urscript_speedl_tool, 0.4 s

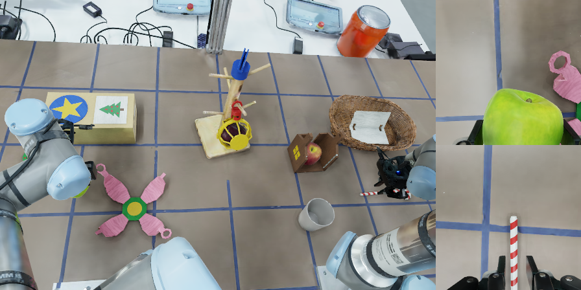R 686 904 406, 0 100 0, -14 0 99, 25. L -279 822 336, 1 100 0, 100 -1 7, 76. Camera 954, 12 86 50, 99 -14 0

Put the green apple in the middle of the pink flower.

speedl(in_tool([0.000, 0.000, 0.000, 0.00, 0.00, 0.00]), a=5) # right
rq_move(180) # right
speedl(in_tool([-0.065, 0.207, -0.029, 0.00, 0.00, 0.00]), a=5) # left
rq_move(150) # left
